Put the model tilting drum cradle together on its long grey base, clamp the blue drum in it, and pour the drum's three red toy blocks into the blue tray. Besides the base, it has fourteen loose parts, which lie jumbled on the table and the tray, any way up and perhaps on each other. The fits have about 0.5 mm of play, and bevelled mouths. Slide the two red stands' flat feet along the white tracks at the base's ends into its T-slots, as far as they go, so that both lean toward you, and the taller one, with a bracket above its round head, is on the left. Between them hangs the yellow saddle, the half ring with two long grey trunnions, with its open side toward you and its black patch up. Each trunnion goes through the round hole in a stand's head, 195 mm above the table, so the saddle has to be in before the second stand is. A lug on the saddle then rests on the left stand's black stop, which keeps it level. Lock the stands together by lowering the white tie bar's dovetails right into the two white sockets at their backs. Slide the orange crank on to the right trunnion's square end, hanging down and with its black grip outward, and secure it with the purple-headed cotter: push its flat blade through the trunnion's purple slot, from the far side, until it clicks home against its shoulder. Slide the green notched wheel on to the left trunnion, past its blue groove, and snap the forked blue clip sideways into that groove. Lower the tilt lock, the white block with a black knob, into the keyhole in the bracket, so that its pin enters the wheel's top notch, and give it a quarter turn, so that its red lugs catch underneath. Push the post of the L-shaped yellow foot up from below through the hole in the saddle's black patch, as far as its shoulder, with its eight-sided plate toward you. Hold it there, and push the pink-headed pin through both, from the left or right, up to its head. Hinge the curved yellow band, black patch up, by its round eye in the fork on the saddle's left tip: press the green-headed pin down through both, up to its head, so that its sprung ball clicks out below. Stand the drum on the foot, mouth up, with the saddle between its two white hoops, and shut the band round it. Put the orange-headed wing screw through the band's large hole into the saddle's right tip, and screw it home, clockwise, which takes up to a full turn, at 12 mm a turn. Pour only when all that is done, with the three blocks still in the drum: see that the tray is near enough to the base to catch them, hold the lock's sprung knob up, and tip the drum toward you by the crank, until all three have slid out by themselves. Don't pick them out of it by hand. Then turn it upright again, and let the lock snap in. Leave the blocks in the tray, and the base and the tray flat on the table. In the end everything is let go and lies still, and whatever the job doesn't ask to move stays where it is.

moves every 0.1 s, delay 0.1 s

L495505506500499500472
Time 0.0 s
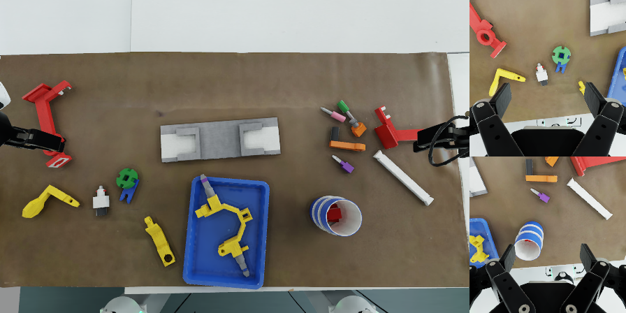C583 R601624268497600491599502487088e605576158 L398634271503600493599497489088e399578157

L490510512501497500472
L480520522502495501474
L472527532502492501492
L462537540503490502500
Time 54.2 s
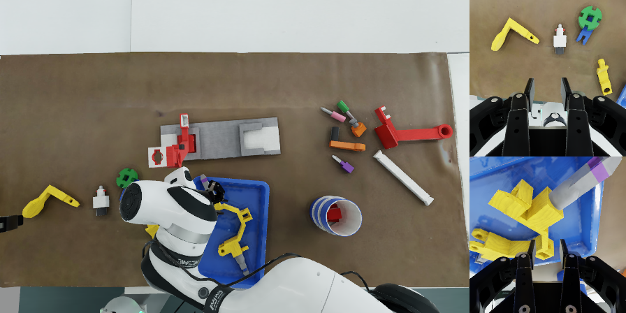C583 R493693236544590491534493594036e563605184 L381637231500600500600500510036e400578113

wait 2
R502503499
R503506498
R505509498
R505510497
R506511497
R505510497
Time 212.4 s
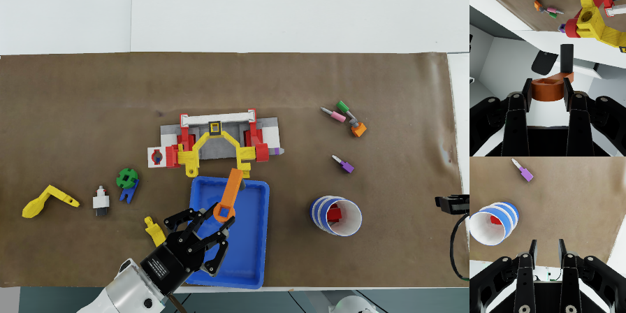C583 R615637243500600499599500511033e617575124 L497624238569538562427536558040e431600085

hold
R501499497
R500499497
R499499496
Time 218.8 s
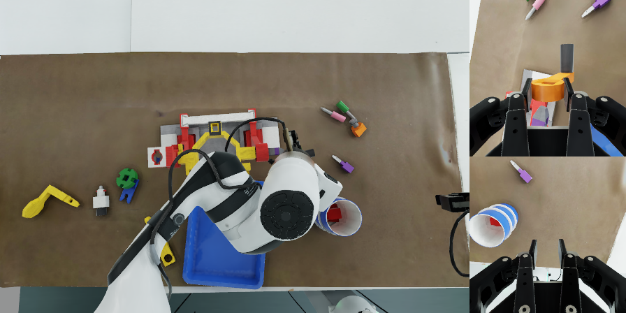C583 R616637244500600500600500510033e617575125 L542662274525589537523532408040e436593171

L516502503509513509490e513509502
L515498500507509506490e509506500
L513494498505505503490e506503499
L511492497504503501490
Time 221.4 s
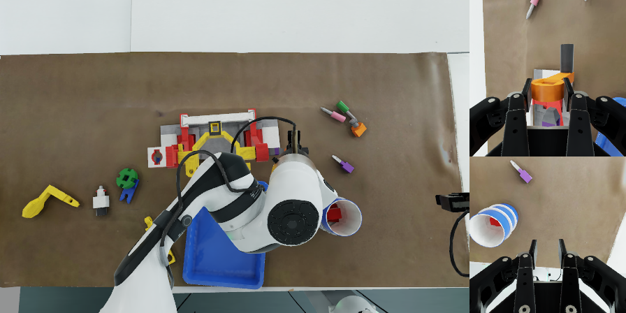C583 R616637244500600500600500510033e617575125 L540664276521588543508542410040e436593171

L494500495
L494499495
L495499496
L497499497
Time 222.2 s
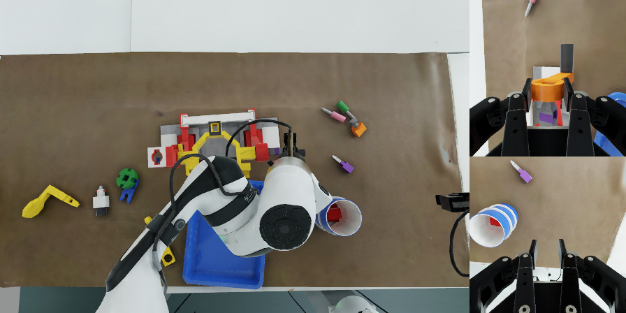C583 R616637244500600500600500510033e617575125 L538663274522588543506543410040e434591169

L503501501
L502501501
L502501502
L502501502
L502501502
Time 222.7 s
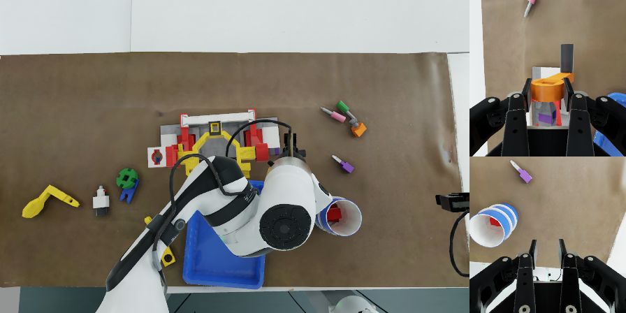C583 R616637244500600500600500510033e617575125 L538663274522588542507542410040e434591169

L502501501
L502501501
L502501501
L502500502
L502500502
L502500502
L502499502
L501499501
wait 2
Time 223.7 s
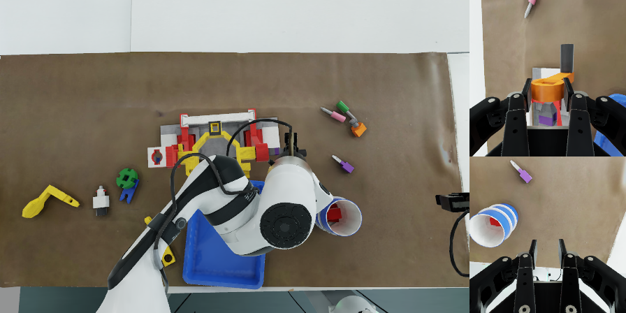C583 R616637244500600500600500510033e617575125 L539664275522588542507542410040e435592170

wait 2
L497500500500500501490
L494499499
L491499499501499502490
L489500499
L486500498
L485500498
L485500497
L487500496
L488499496
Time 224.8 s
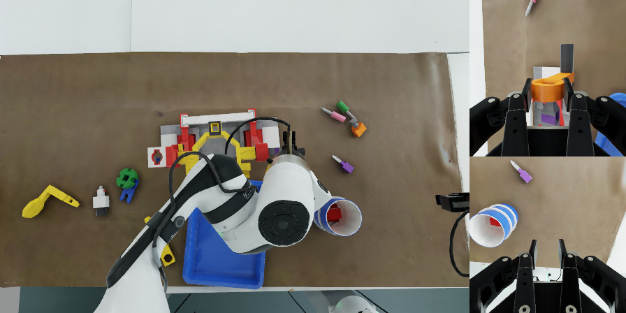C583 R616637244500600500600500510033e617575125 L538664276522588543507542410040e434592170

L489498495
L489498495
L489498496
L491497497
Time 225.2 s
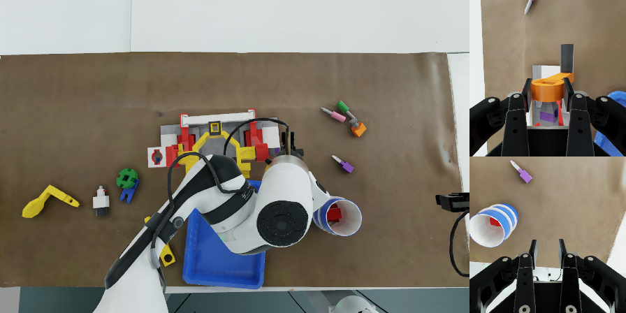C583 R616637244500600500600500510033e617575125 L536664275522588542507542409040e434591170

L495498498
hold
hold
L502501501
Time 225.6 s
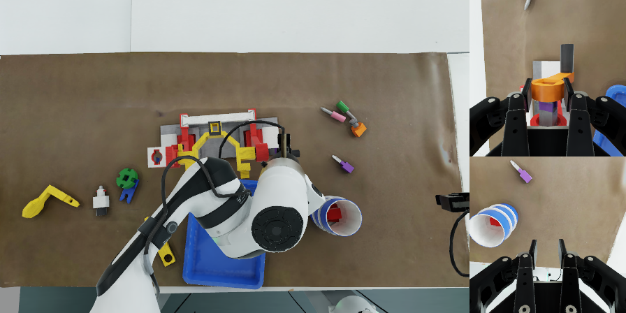C583 R616637244500600500600500510033e617575125 L534663274521588543506543410040e432590168

L503500502
L502500502
L502500501
L502500501
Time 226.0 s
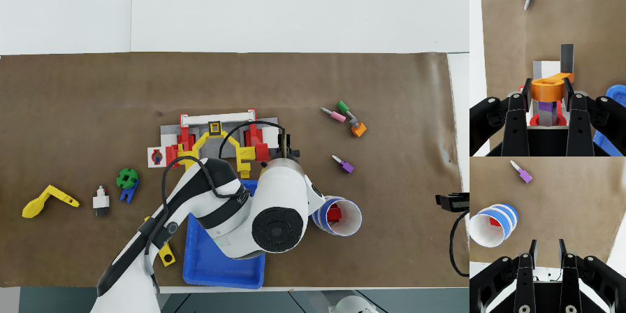C583 R616637244500600500600500510033e617575125 L534664274521588543506543410040e432590168

L502500501
L502500502
L502500502
L502500502
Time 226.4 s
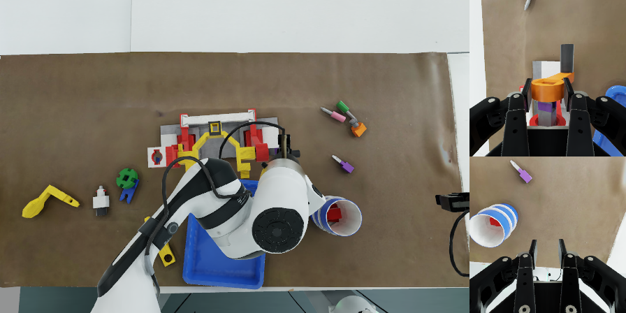C583 R616637244500600500600500510033e617575125 L534663274521588543506543410040e433590168

L502500502
L502500502
L502500502
L502501502
L502501502
L501501501
L499501500
L496501500
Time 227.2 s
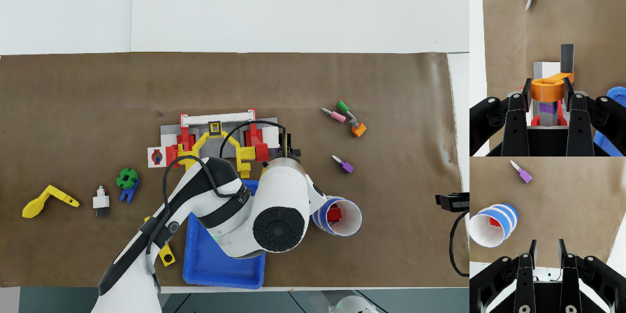C583 R616637244500600500600500510033e617575125 L535663274521588544507543410040e433590168

L495501500
L494501499
L493501498
L492501497
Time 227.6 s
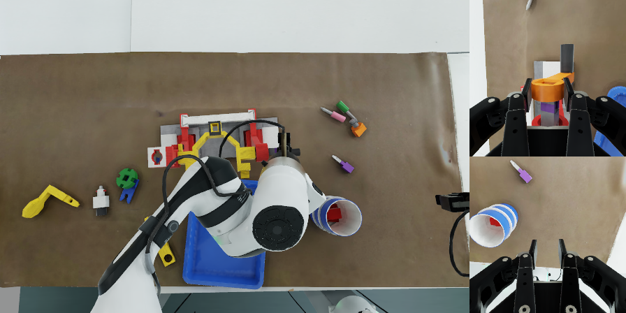C583 R616637244500600500600500510033e617575125 L534663275521588544507543410040e433590168

L491500497
L490500496
L489500496
L487500496
L484500496
L482500495
L480500495
L478500495
L476500496
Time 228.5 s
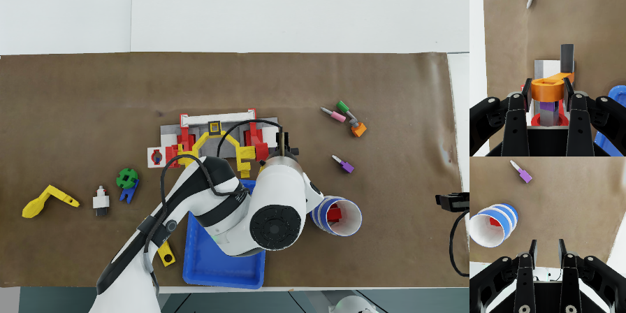C583 R616637244500600500600500510033e617575125 L533664275521587544507544410040e432590168

L478499496
L479499496
L481499497
L482499498
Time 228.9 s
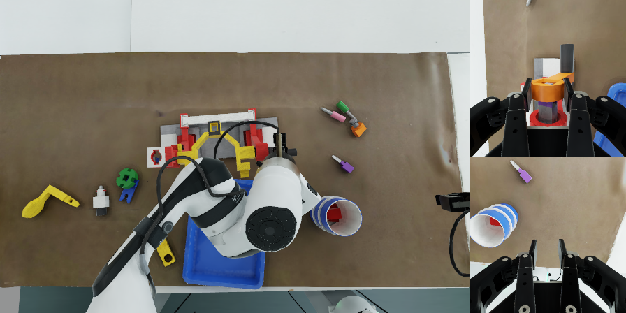C583 R616637244500600500600500510033e617575125 L532664275521587544507544410040e431589167

L483499498
L484499498
L486499498
L490499498
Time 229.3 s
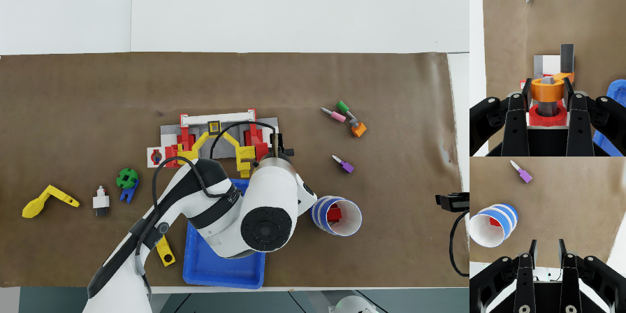C583 R616637244500600500600500510033e617575125 L529664275520587544508543410040e430588167

L495499499
L500500500500500500490
L500500500
hold
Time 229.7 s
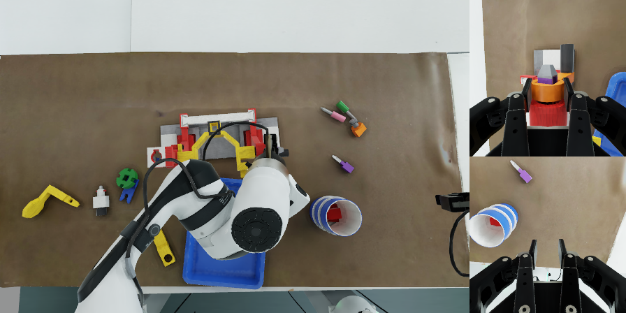C583 R616637244500600500600500510033e617575125 L526664274520588544507544410040e428587166

hold
L501500500500500500514
L501500500500500500514
L501500500500500500514
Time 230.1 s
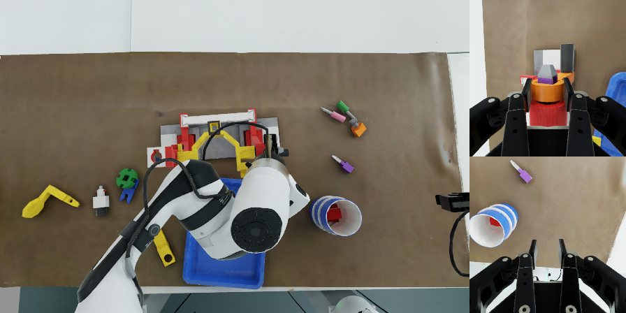C583 R616637244500600500600500510033e617575125 L526664274520588544507544410043e428587166

L501500500500500500508
L503501498
L503501497
L503501497
L503501497
L503501497
L503501498
L502501498
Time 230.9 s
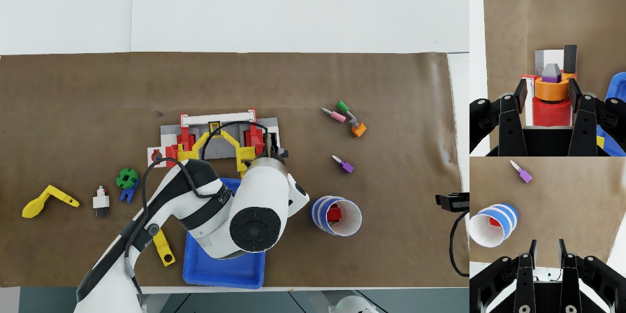C583 R616637244500600500600500510033e617575125 L526663275520587544507544410054e428587166

hold
hold
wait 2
L500496498
L500490496
